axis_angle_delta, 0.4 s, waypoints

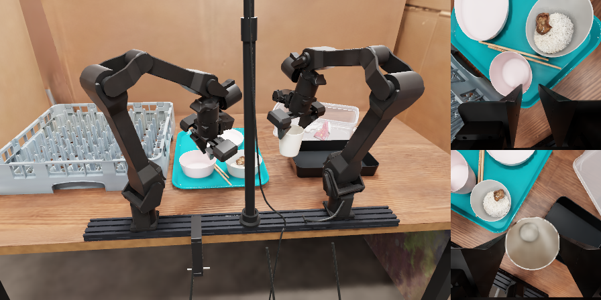R 224 -170 149, 23 13 -96, 50 -87 0, 74. L 196 83 104, 32 1 -95, -74 -62 -25, 27. Camera -611 104 556, 87 -8 -48, -9 -100 0

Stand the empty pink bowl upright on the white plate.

right position: 0.0 0.0 0.0
left position: 1.7 -0.4 -6.1; rotation: -0.60 0.20 0.78 0.1; gripper: 2.8
